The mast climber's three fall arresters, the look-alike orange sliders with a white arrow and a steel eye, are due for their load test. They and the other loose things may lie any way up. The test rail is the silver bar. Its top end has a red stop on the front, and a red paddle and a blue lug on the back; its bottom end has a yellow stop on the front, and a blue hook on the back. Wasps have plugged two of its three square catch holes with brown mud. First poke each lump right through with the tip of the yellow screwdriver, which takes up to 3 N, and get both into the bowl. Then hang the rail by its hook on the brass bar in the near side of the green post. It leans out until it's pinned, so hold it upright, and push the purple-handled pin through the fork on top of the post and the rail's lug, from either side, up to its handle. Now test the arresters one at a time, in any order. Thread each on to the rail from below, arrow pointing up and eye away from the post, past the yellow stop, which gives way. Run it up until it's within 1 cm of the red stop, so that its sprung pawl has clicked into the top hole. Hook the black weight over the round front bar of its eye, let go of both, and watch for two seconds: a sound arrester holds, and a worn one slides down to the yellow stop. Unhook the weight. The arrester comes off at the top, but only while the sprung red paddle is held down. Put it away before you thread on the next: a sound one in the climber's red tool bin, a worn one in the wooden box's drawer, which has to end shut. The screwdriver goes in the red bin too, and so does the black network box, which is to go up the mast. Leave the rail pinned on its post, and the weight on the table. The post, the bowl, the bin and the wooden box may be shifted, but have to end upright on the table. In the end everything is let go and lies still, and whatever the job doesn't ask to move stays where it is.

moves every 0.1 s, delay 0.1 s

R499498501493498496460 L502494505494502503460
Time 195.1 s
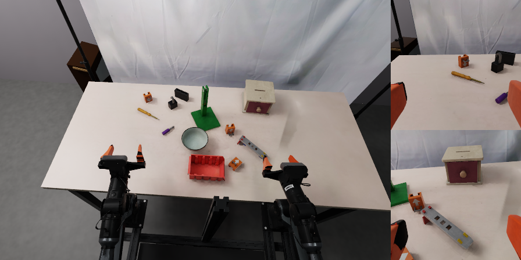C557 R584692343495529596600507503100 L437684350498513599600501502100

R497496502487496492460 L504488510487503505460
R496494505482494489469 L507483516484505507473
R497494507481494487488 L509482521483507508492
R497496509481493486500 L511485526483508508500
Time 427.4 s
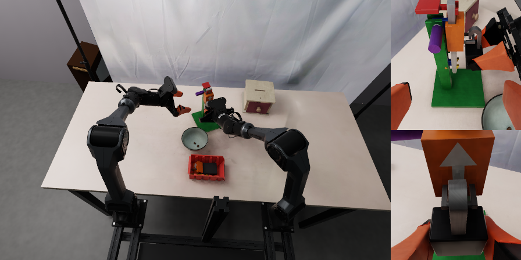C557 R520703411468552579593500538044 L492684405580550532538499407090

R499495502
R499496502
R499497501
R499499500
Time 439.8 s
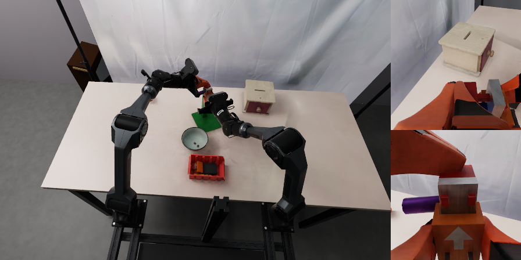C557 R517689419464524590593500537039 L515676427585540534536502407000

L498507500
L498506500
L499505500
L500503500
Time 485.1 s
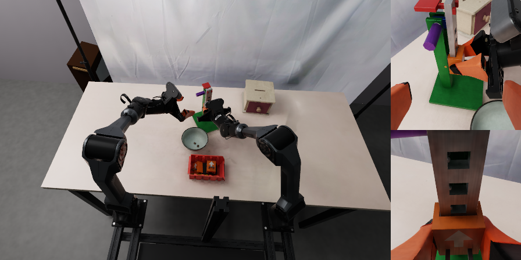C557 R518706417467543584593499537039 L494684400574550545552499415090

R500473505503500502490
R500473506504501501490
R501473506504501501490
R500472505503501502490
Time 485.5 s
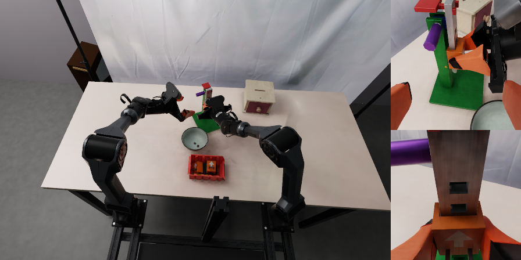C557 R518701417467543584593499537039 L494684400574550545552499415090

R500474504503500502490
R500477504
R500478505
R501476506503501501490
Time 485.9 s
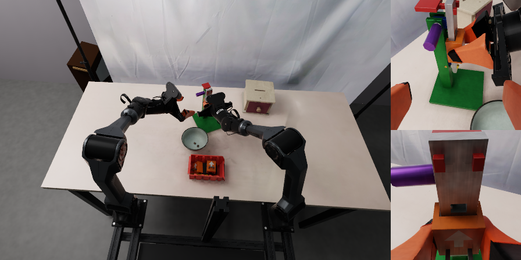C557 R518696417466542584593499538039 L494684400574550545552499415090

R501475505
R501479505501501501490
R501483504
R500484505
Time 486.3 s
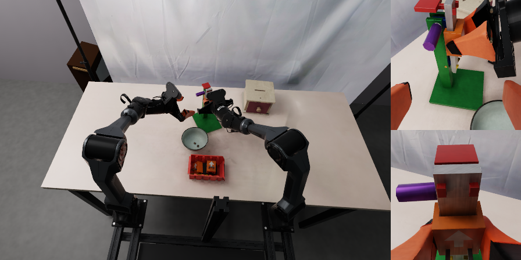C557 R518692417467543584593499537039 L494684400574550545552499415090

R501484505
R501484505503501501490
R501484505503501501490
R501485505503501502490
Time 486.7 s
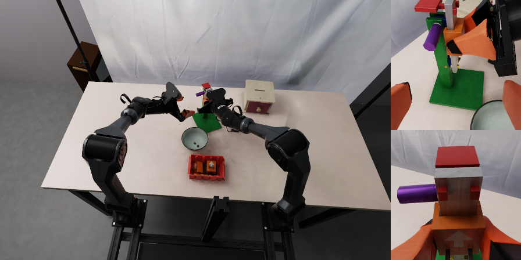C557 R518691417467544584593499537039 L494684400574550545552499415090

R500487505503501502490
R500490505
R500491505
R501492504
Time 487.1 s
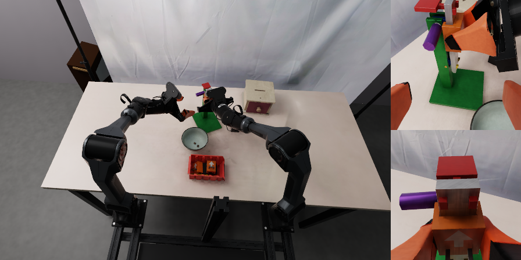C557 R518689418467543584593499537039 L494684400574550545552499415090

R501493503
R501494503
R501494503
R501495503
R501496502
R501498502
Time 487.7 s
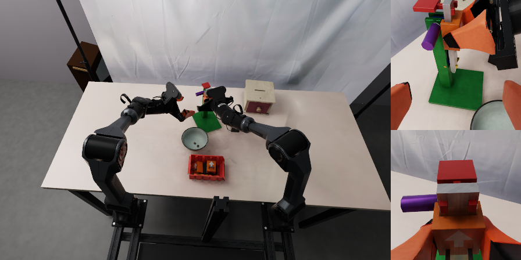C557 R517688418467542585593499537039 L494684400574550545552499415090

R501499501
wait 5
R501500501500500500524
R501499501500500500524
R501500501500500500519
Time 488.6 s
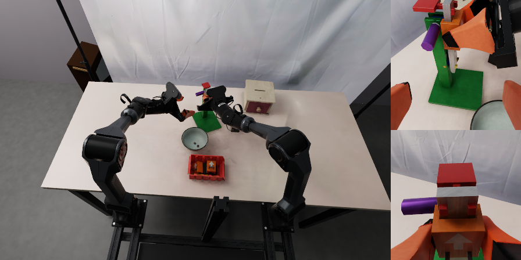C557 R518687419467540585593499536050 L494684400574550545552499415090

R499508496
R497512494497498499500
R498512494497498498500
R498511495497499499500
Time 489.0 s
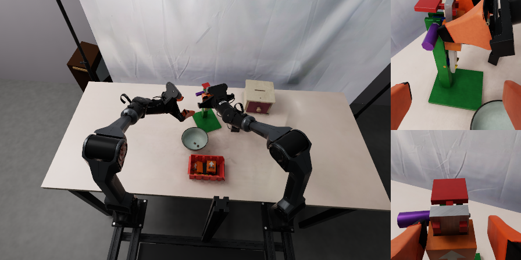C557 R518685420468538587593499535061 L494684400574550545552499415090

R503503483497499499500
R507496471
R506494475
R508492475
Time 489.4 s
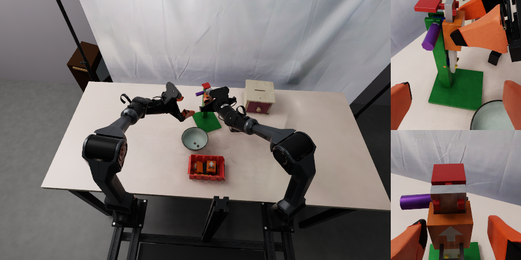C557 R520686415468541585593499536061 L494684400574550545552499415090

R513494472499501500500
R521507474497504500500
R525518479497508500500
R522519487498508500500
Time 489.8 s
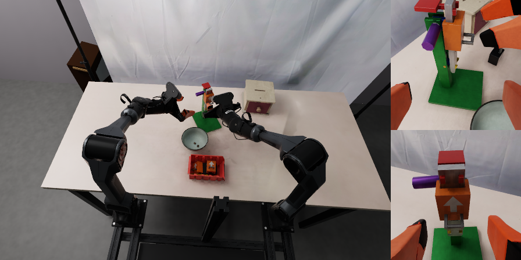C557 R524686405469543585594500535061 L494684400574550545552499415090

R522522489498508500509
R524523489498509501509
R526525488498509501500
R527525486499509500500
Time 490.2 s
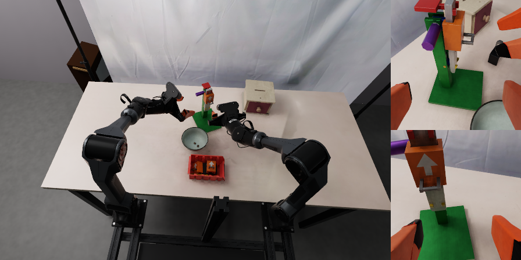C557 R532695400477547585597500526069 L494684400574550545552499415090

R527525485499508500500
R527523485500508500500
R526525486500509500500
R525527489500510500500
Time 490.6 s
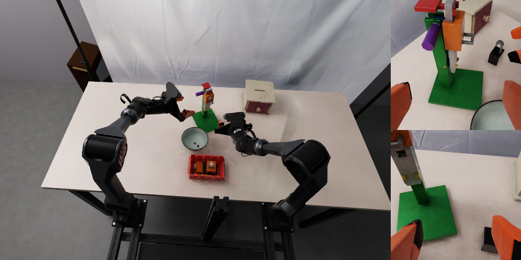C557 R542704395485550585599500517069 L494684400574550545552499415090

R523527491500509500500
R520528494500508500500
R516526497501508500500
R513523499501507499500
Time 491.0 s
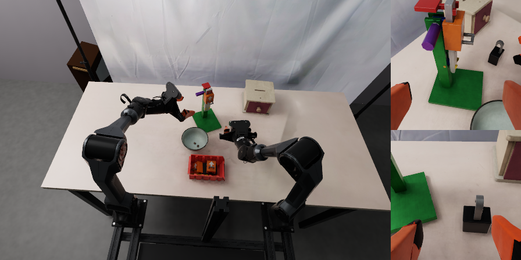C557 R549713391494551586600501506069 L494684400574550545552499415090

R511520500501506499500
R509516500501505499500
R507512499501504500500
R506510499
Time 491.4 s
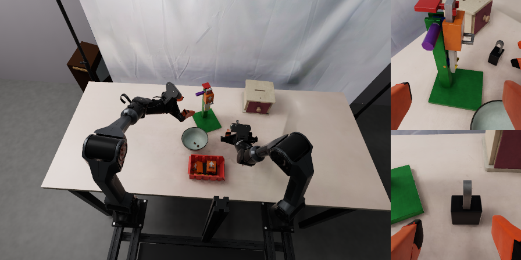C557 R552719391500550586600501500069 L494684400574550545552499415090

R506510499501503499500
R506510499
R506510499501502499500
R507510499500503499500
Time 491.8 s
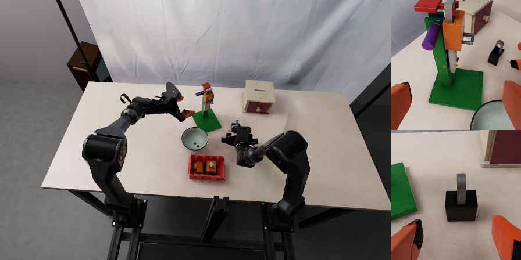C557 R554721391502550587600501497069 L494684400574550545552499415090

R505508499
R503505499
R503503499
R502502499
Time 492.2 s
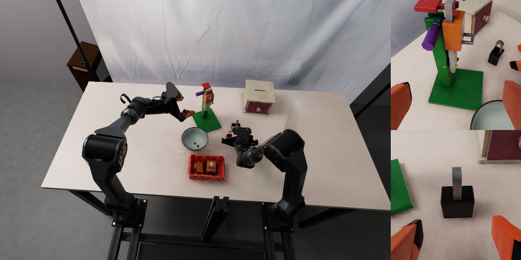C557 R555723391504550586600500496069 L494684400574550545552499415090

R502502499
R502502499
R503502499
R502502499
hold
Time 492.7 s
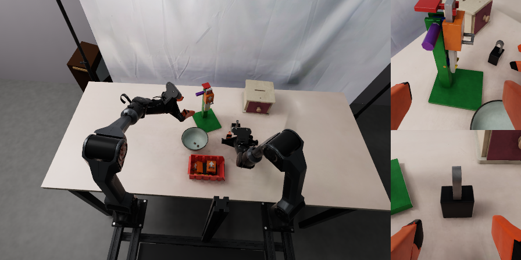C557 R555723390504550587600500496069 L494684400574550545552499415090

hold
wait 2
R500506513
R500511523
R500509524
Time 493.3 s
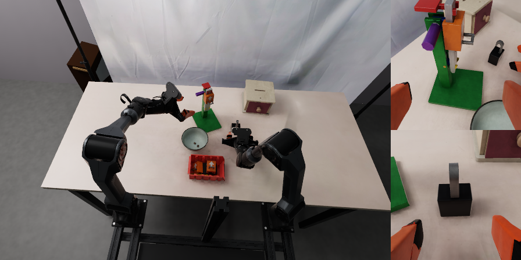C557 R556725392505550586600499494069 L494684400574550545552499415090

R498508523
R497507521
R497508520
R497504514
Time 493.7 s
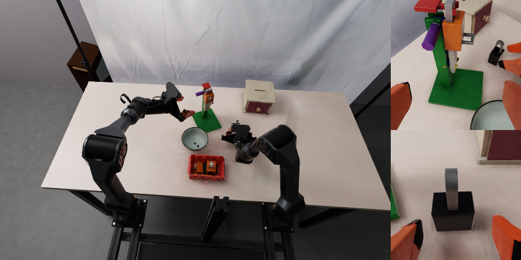C557 R556728398506550586600499494069 L494684400574550545552499415090

R498504512
R498504511
R498505511
R498505510
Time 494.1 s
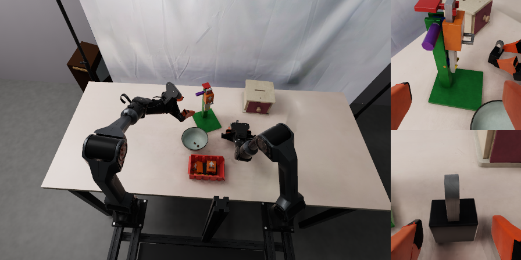C557 R556730402506549587600499494069 L494684400574550545552499415090

R498505510
R498504510
R498503508
R498503507
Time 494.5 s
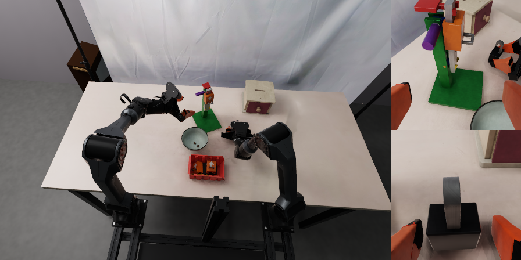C557 R557731404506549587600499494069 L494684400574550545552499415090

R498503506
R498502505
R497500504
R498500503
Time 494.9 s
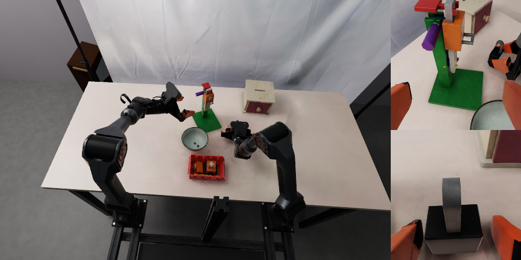C557 R557732405506549587600499494069 L494684400574550545552499415090

R498500503
R498500502499499501460
R499499502499499501460
R499499501500500501460
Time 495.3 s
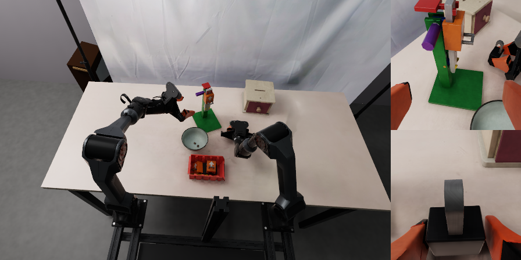C557 R556733406505550586600500495049 L494684400574550545552499415090

R500499500500500500460
R500499500500500500460
R500499500500500500460
hold
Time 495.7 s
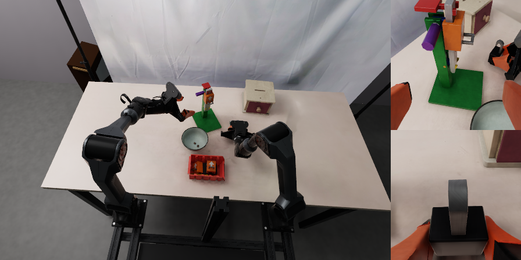C557 R556733406504551586600500495044 L494684400574550545552499415090

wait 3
R500485500
R499470500
R490459501501496500490
R481448505505494501490
R464444506507488501490
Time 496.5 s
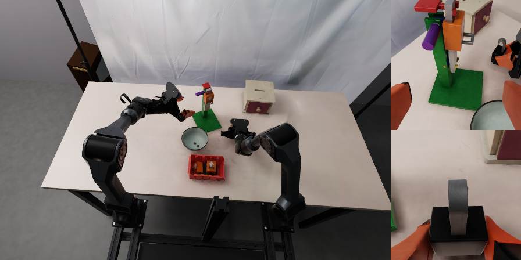C557 R555729404502557582600500497044 L494684400574550545552499415090

R450443505508483502490
R441443501508479502490
R439442498508477501490
R445444497509479500490
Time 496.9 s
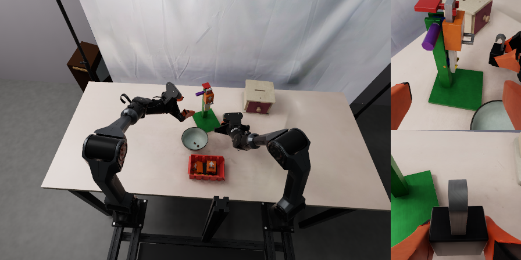C557 R541717403486557581599502515044 L494684400574550545552499415090

R451446498509481500490
R466456505509487500490
R478465511509493501490
R486470514509497502490
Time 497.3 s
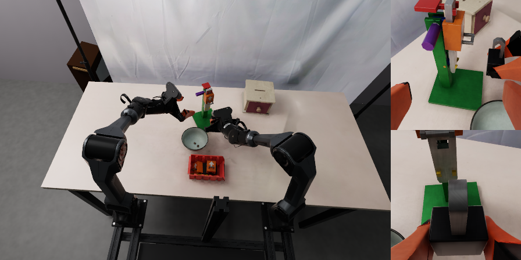C557 R527708401471557577594502535044 L494684400574550545552499415090

R488472515509498502490
R490475514508499502490
R492478515508499501490
R493479516508500501490
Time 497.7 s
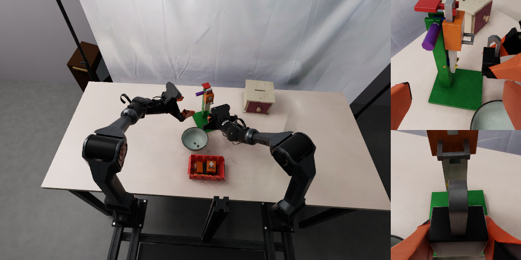C557 R524706403468556576593502537044 L494684400574550545552499415090

R494480516508500502490
R496479515508501502490
R498479513507501502490
R498478512507501502490
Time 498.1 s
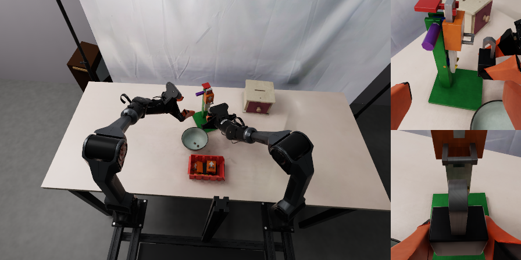C557 R523706404468556576592500539044 L494684400574550545552499415090

R498478511507502503490
R498478511508502503490
R498478511508502503490
R499480510507502502490
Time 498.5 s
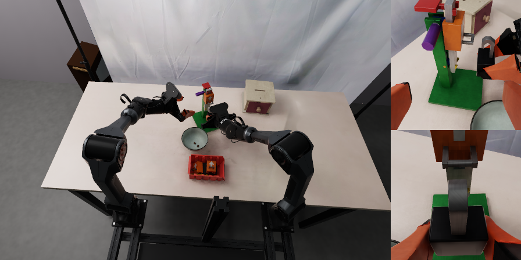C557 R522706405468556576592501539044 L494684400574550545552499415090

R499484508506501502490
R500490504504501501490
R500494501
R499496500
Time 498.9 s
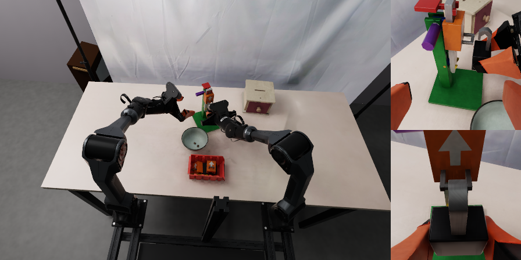C557 R522702407468551580593499538044 L494684400574550545552499415090

R499498499
hold
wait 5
R499500502
R498500504
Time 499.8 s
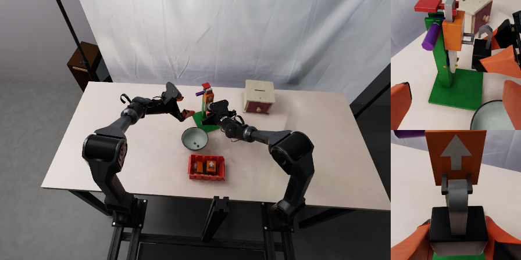C557 R522701407468551580593500537044 L494684400574550545552499415090

R497500506
R496501508
R497504508
R497508508
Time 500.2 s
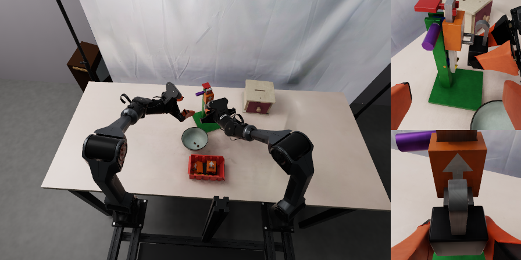C557 R521699409468549581593500537044 L494684400574550545552499415090

R498509507497500499490
R499510505497500499490
R501510503497500499490
R502509502497500499490
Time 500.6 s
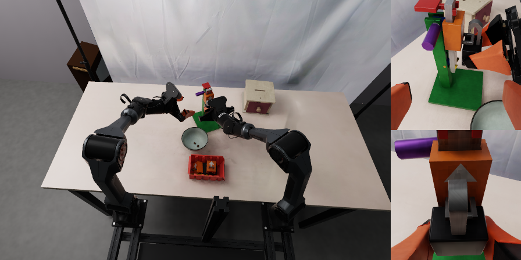C557 R520699411468548581593499537044 L494684400574550545552499415090

R502512501497500499490
R501514501497500499490
R501516501497500499490
R501515501
